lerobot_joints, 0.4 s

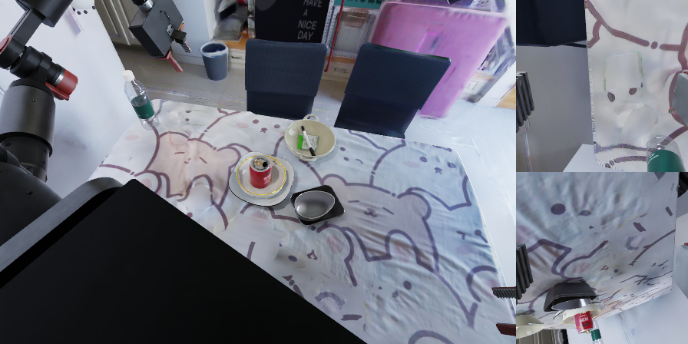R joints 25 80 -81 -78 26 -58 -105, 396 -301 163, -22 57 -79, -96 2 29, 70. L joints -1 33 -27 -52 97 -94 -101, 553 620 264, 32 -13 -94, -91 -32 -27, 70. Torso joints 523. Base. Head 34 54. Camera 98 35 665, 48 33 -81, 57 -82 0
{"right_j1.pos": 25.3, "right_j2.pos": 80.0, "right_j3.pos": -81.3, "right_j4.pos": -77.6, "right_j5.pos": 26.2, "right_j6.pos": -57.8, "right_j7.pos": -104.9, "right_grip.pos": 100, "left_j1.pos": -1.0, "left_j2.pos": 32.5, "left_j3.pos": -26.8, "left_j4.pos": -51.9, "left_j5.pos": 97.3, "left_j6.pos": -94.1, "left_j7.pos": -100.9, "left_grip.pos": 100, "t1.pos": 522.5, "forward.pos": 0.0, "left.pos": 0.0, "turn_left.pos": 0.0, "pan.pos": 34.4, "tilt.pos": 54.4}

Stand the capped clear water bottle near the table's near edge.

{"right_j1.pos": 25.3, "right_j2.pos": 80.0, "right_j3.pos": -81.3, "right_j4.pos": -77.6, "right_j5.pos": 26.2, "right_j6.pos": -57.8, "right_j7.pos": -104.9, "right_grip.pos": 100, "left_j1.pos": -8.2, "left_j2.pos": 19.4, "left_j3.pos": -16.5, "left_j4.pos": -45.1, "left_j5.pos": 92.9, "left_j6.pos": -96.7, "left_j7.pos": -120.0, "left_grip.pos": 99, "t1.pos": 522.5, "forward.pos": 0.0, "left.pos": 0.0, "turn_left.pos": 0.0, "pan.pos": 34.3, "tilt.pos": 54.4}
